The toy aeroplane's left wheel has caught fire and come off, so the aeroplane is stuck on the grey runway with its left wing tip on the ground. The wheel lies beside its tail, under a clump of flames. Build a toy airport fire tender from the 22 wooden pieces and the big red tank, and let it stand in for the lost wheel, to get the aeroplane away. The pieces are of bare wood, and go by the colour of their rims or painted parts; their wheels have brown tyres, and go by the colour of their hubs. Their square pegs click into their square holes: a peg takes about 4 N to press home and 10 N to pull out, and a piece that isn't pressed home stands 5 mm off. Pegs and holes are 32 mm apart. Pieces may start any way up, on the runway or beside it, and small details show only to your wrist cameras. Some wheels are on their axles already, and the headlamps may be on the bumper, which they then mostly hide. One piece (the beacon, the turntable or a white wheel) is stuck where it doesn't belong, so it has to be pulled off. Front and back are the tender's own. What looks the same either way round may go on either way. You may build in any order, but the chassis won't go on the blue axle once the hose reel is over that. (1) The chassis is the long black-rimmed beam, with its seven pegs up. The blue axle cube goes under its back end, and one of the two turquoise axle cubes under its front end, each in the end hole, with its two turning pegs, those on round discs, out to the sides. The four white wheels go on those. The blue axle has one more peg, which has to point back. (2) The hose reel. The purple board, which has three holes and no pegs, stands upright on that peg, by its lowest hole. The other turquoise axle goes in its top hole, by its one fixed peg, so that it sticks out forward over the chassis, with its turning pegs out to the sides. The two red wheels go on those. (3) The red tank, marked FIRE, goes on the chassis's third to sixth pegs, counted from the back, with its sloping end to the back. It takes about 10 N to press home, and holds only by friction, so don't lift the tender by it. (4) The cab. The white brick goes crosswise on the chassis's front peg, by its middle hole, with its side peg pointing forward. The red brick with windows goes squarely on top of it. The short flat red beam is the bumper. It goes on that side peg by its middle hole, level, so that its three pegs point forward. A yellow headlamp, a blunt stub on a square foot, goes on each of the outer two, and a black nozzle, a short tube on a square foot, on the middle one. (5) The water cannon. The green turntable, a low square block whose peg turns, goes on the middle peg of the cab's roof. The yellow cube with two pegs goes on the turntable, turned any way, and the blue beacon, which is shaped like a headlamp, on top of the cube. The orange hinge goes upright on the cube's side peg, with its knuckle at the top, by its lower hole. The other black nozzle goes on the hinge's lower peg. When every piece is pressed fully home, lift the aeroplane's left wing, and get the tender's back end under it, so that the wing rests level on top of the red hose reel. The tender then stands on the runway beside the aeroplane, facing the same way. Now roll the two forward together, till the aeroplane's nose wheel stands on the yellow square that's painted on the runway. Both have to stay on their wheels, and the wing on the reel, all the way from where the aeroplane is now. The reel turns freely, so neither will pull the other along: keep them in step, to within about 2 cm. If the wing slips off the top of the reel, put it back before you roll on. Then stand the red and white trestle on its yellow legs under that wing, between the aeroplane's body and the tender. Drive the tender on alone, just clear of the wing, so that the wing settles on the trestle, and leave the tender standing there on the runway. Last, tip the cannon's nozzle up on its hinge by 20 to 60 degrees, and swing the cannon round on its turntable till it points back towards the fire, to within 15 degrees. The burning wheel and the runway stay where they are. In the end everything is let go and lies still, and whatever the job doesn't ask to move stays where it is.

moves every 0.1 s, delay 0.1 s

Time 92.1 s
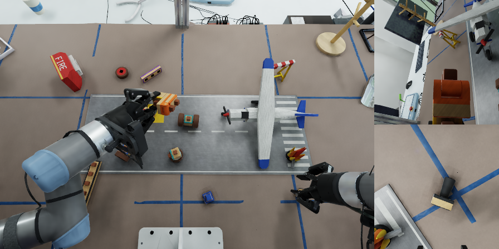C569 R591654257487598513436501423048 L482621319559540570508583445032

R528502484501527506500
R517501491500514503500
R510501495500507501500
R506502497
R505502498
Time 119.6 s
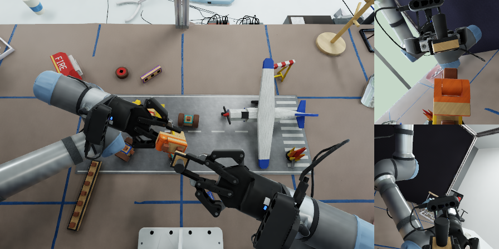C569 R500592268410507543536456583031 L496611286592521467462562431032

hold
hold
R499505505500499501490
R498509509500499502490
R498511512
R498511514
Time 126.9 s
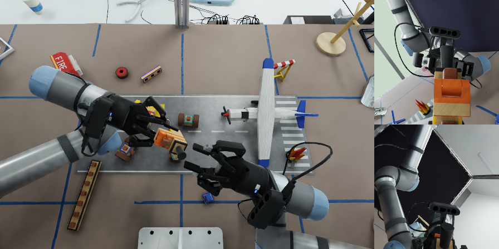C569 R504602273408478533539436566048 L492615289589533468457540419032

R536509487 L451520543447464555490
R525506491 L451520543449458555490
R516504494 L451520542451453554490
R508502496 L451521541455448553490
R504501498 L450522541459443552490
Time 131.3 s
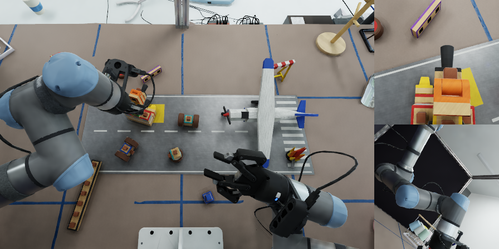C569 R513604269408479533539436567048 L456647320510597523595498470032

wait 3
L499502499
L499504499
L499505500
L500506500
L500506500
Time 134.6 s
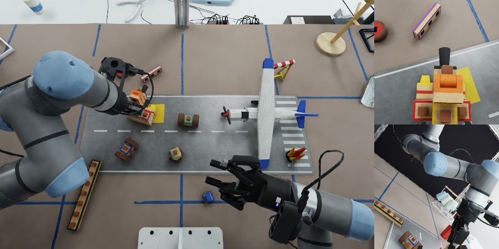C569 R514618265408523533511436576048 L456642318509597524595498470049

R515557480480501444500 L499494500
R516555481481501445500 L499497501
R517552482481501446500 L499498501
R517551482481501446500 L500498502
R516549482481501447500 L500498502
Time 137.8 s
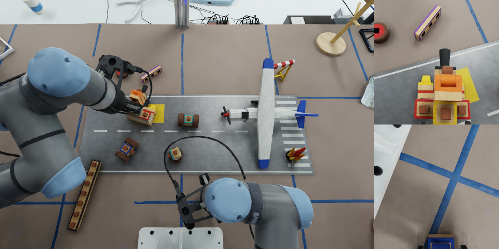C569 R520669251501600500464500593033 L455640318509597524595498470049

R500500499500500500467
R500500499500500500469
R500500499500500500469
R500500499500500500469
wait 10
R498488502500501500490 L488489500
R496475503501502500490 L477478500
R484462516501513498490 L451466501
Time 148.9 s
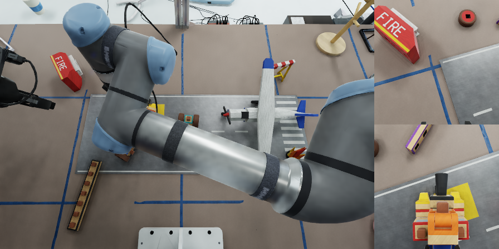C569 R458640323500600499594500467031 L393631319509597524595498470049

R500475500500500500517
R506465499500504500511
R512460499500508500500
R528468496500524500500
R544479495500538500500
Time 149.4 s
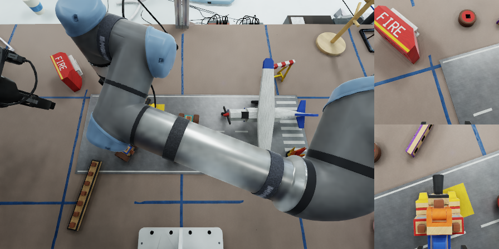C569 R460632323500600499593499462048 L393631319509597524595498470049

R561500494500557500500
R573519493500571500500
R580538492500579500500
R583552492500582500500
R577558492500575500500
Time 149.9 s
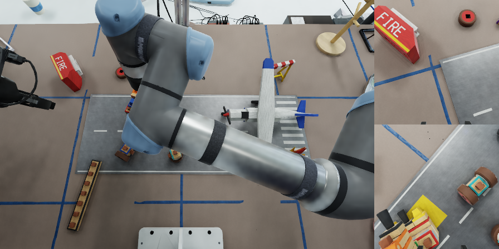C569 R480636321500600499550499413048 L393631319509597524595498470049

R570559493500566501500
R556551494500550501500
R543542495500537501500
R527529497500523500500
R515518497500513500500
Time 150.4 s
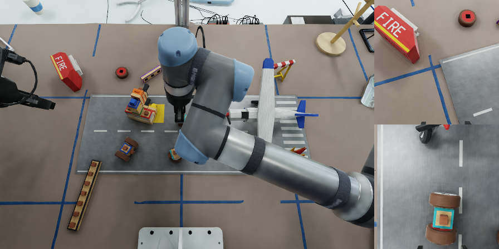C569 R499652319499600500494500400048 L393631319509597524595498470049

R507510498500507500500
R502505498
R500503498
R499501498
R498501498
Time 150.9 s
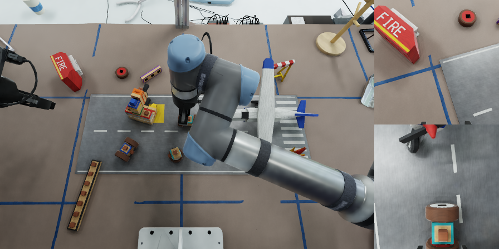C569 R501654319499600500488500401048 L393631319509597524595498470049

R498501498
R498500498
R498500498
R498500498
R498500498
R499500499
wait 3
R503510499
R507519498
R509529498
R510537498
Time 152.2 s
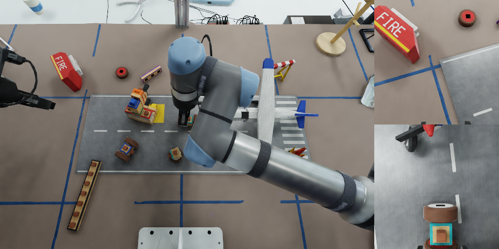C569 R501657319499600500488500401048 L393631319509597524595498470049

R508536499
R505534499
R503524500
R502516500
R501509500
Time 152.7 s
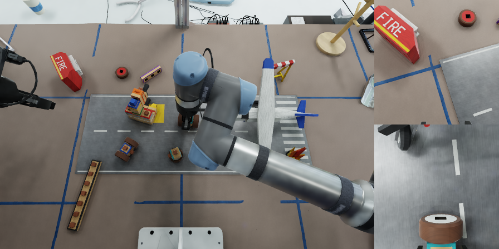C569 R503666318499600500488500401048 L393631319509597524595498470049

R501505500
R501503500500499500460
R501502500500499500460
R501501500500499500460
hold
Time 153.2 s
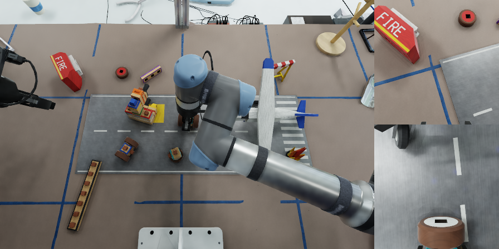C569 R503667318499600500488500401033 L393631319509597524595498470049

R500500500500500500467
R500500500500500500468
R500500500500500500468
hold
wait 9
R499488499500498500490 L511502489503502497520
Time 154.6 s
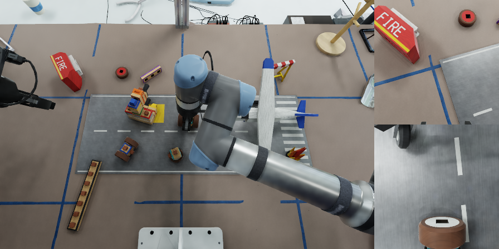C569 R503667318499600500489500401032 L393631319509597524595498470049

R499475498499496500490 L522503478507504495520
R491463490498479501490 L540504458514508490520
R484453484498463503490 L555505441521511485520
R477451478497443505490 L566505428527513481505
R470452473497427507490 L573504420531515478500
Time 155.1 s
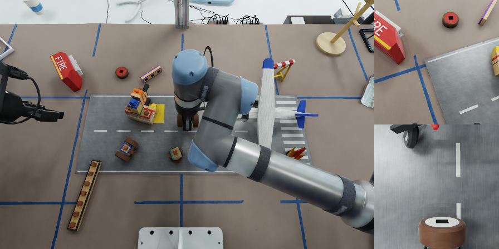C569 R501659315498600498509498400032 L403634308519592535593495463069

R468459471497416508490 L576502418534515477500
R467465469498410510490 L577501417535515477500
R467471468499407511490 L580502418536514477500
R467475468500404513490 L581504419537513478500
R467479468501402515490 L580507427535511480500
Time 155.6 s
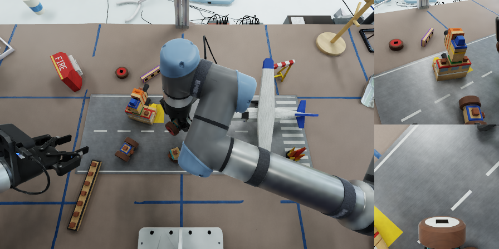C569 R492649307494599492581500442032 L428636284547566559582492444069

R467482468502401516490 L578510434532509482500
R466484468503399518490 L565511450525506486500
R466486467504397519490 L554511464518504490500
R465488467505395521490 L536508477511502494500
R464489467506394523490 L522505487507501497500
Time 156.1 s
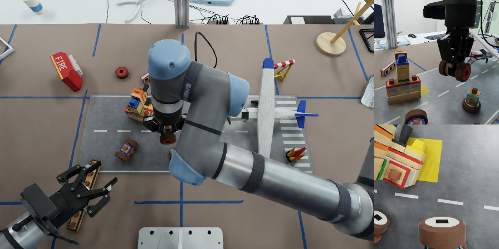C569 R484646299490598485595514528032 L449638268561539569576496435069

R463491467508392525490 L512503493503500498500
R462493466509391527490 L506502497
R461495466511390529490 L503501499
R459496465512388530490
R457499463513389532490
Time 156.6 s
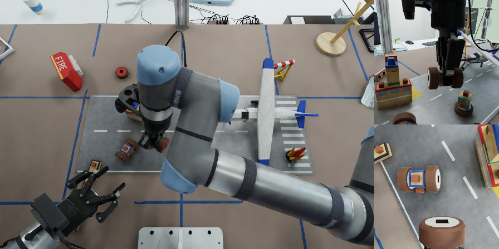C569 R476644290485597480532524592032 L452639266561537570576496435069

R456500462514389533490
R458502464513400531490
R461502466512412529490
R469502473510432523490
R477500481507453516490
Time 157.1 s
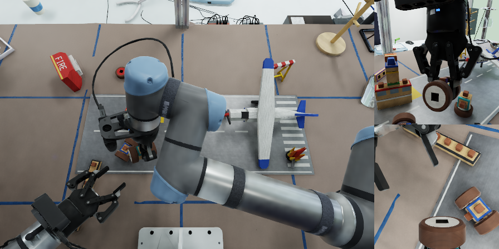C569 R466645282480595474444510582032 L452639266561536570576496435069

R486499488504472510490
R492498494502486505490
R495497497501493503490
R497497499501497502490
R497497500
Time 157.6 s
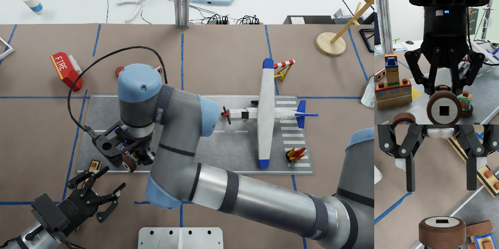C569 R463646279479594473426502567032 L452639266561536570576496435069

R498497500
R498497500
R499497500
R499498500
R499498500
R499498500
R499498500
R499498500
R500498500
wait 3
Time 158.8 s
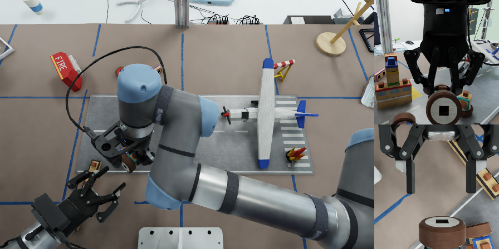C569 R462645279478594473425501566032 L452639266561536570576496435069

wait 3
L506500508
L513500515
L519502523501500501500
L524505527
L523507526
L521508524
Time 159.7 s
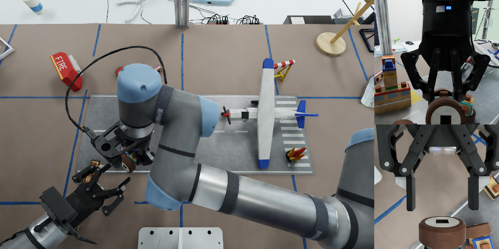C569 R462645278478594473425501566032 L456640272561536570576497435069

L515506517
L510504511
L506503506
L503502503
L502501502500500500460
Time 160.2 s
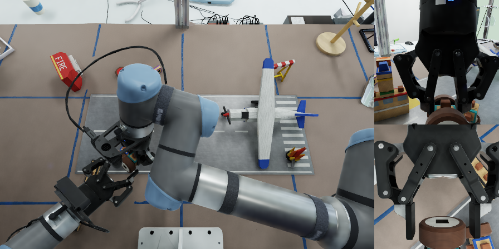C569 R462645278478594473425501566032 L460641276561536570576498435069

L501501501500500500460
L501500501500500500460
hold
L501500501500500500460
L501500501500500500460
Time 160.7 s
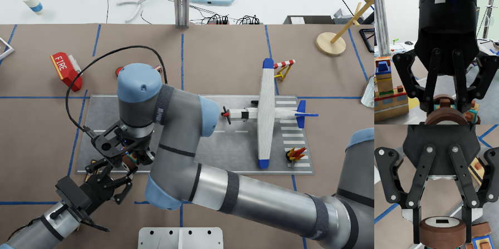C569 R462645279478594473425501566032 L460641276561537570576498435052

L501500501500500500460
L501500501500500500460
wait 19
L499499498
L497498496
L495497495
L494496493
L491494490
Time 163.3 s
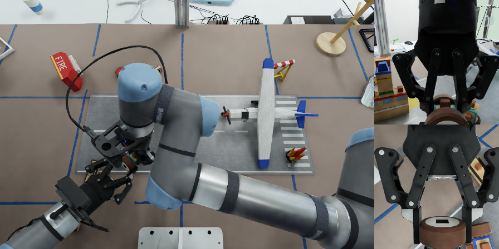C569 R462645278477594473425501566032 L460641276561537570576498435052

L489493487
L490494489
L493495492
L496497494
L498498496
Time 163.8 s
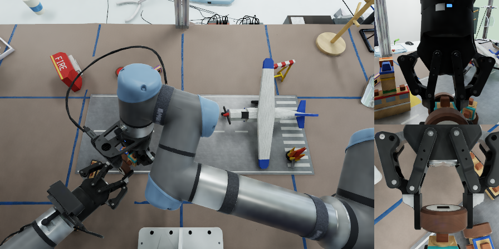C569 R462645279478594473425501566032 L457640273561537570576498435052

L499499497
L499500498
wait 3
R515498500501500499490 L496497493499500500490
R530495500502500498490 L492494488498501501490
R558491500504500496490 L498493488492506508490
R581488502506500494490 L506493490487510514490
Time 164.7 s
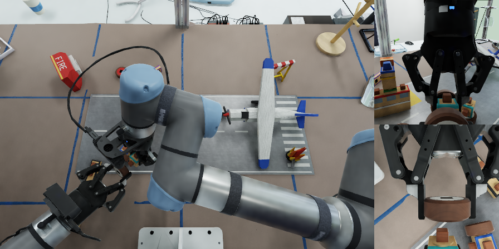C569 R466644278479594474425501566032 L456639271561538570576498435052

R600485502508500493490 L519496498479517522490
R611483502509500492490 L528498507474521527490
R617482502510500492490 L535502514471525530490
R620481502511500491490 L539504519468527531490
R621481502511500491490 L543508524466529531490
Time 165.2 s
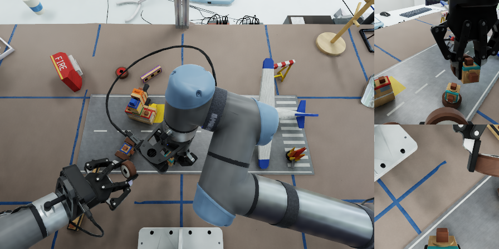C569 R497640279486597482425501566032 L464639272560567544561498421052

R621481501512500491490 L546510527465530531490
R621481501512500491490 L548516529465530529490
R621480501511500491490 L548522530466529526490
R614481501510500492490 L540522526473523520490
R607482501509500493490 L533522521479517514490
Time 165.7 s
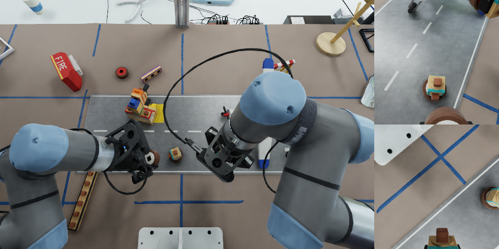C569 R533635279495600494425500566032 L478646279541591500536484408052

R588485501507500494490 L522515515486511509490
R570488501506500496490 L513509509492506505490
R547491501504500497490 L507505506496503503490
R529494501 L503502504
R515496501 L502500502
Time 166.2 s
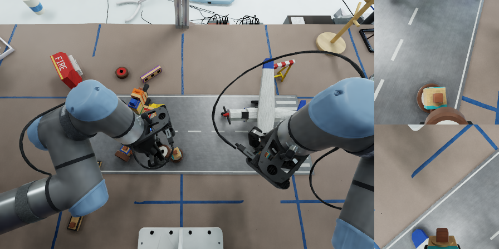C569 R556631279500600500425500566032 L484650282534593486529476407052

R507498501 L501500502
R503499501
R502499501
hold
hold
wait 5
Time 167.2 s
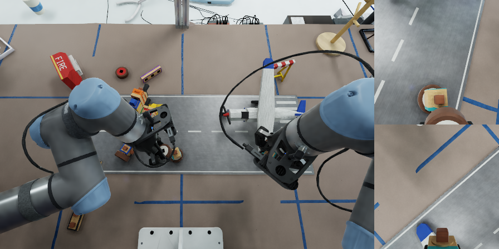C569 R558631279501600501425500566032 L484649283533593486529476407052

hold
L501499498499492500490
L501498496499483500490
L502498495499479500490
L502500492499477500490
L502500494499483500490
L501501495499488500490
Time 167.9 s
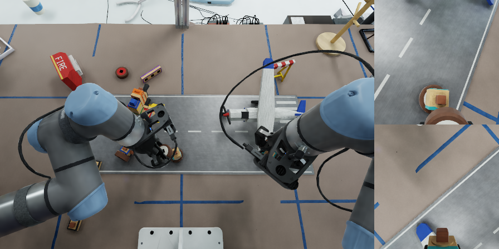C569 R558631279501600501425500566032 L484649282535593491545475414052

L501500496499493500490
L501500497500497500490
L501500497
L501500498
L500501498
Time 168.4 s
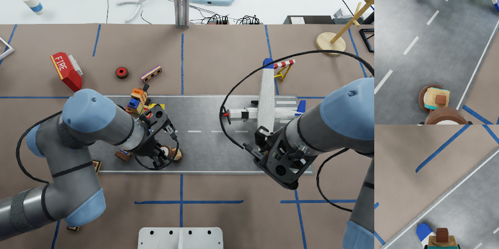C569 R558631279501600501425500566032 L485649282535593493550475417052

L500501498
L500501498
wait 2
L509502505499508500490
L519504512499516500490
L521509514499517500490
L519513516500516500490
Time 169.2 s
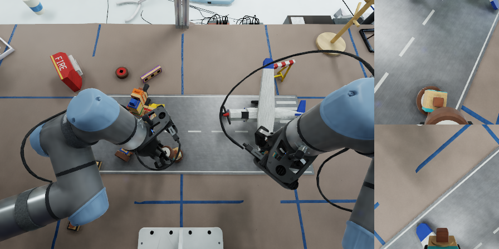C569 R558631279501600501425500566032 L487650283535593490543474413052

L513513512500511500490
L508513508500507500490
L505510505500503500490
L502509504
L504506502
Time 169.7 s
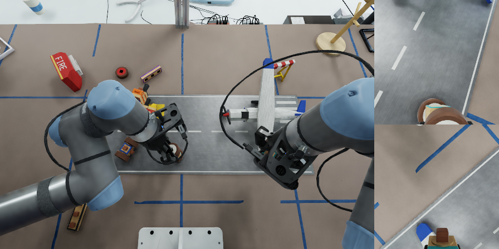C569 R558631279501600501425500566032 L490654285533593486535474410052

L505504500
L507502499
L508501498
L506501498503500507490
L504501499506500514490
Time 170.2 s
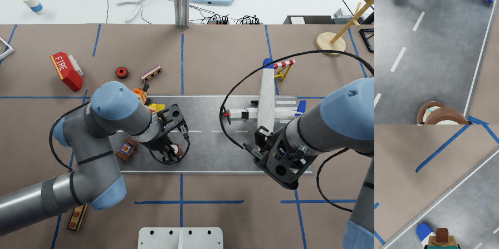C569 R558631279501600501425500566032 L492655285533593487535474410052

L502502500508500520490
L501501500510501524490
L500502500510501525490
L499502499509501524490
L498503499507500519490
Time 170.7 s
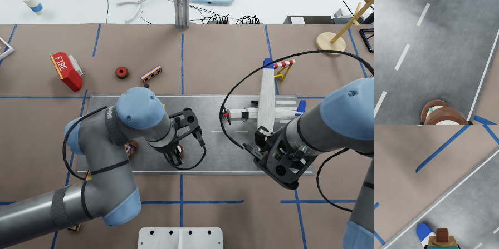C569 R558631279501600501425500566032 L493655285512599496539491408052

L498503499505500514490
L499502500503500509490
L500501500502500505490
hold
hold
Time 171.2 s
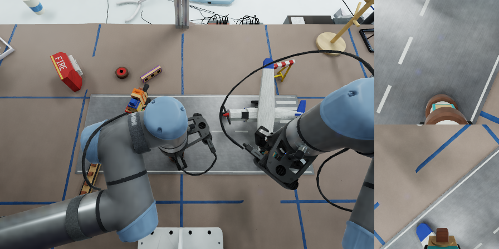C569 R558631279501600501425500566032 L492656285501600500539500408052

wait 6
L500502500
L500503500
L500505500
L500506500
L500506500
